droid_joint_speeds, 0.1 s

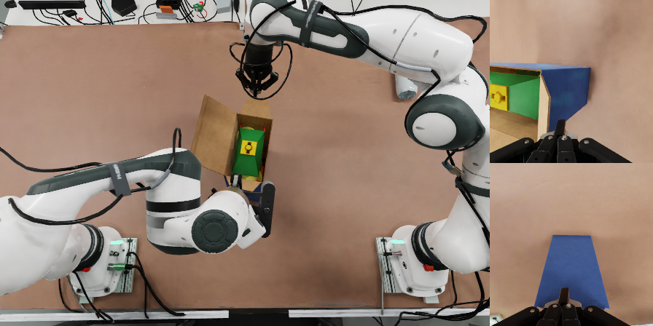R joints 25 42 29 -62 2 88 59, 431 -3 264, -41 7 -91, -16 -99 0, 0. L joints -33 -19 -51 -139 12 133 7, 118 51 267, 41 -7 -91, -90 11 -41, 0. Camera -81 21 1039, 35 1 -94, 0 -100 -1

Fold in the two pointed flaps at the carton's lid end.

[0.00, -0.20, 0.05, -0.22, 0.08, 0.06, 0.07, 1.00, 0.07, 0.07, 0.09, 0.15, 0.05, -0.09, 0.13, 1.00]
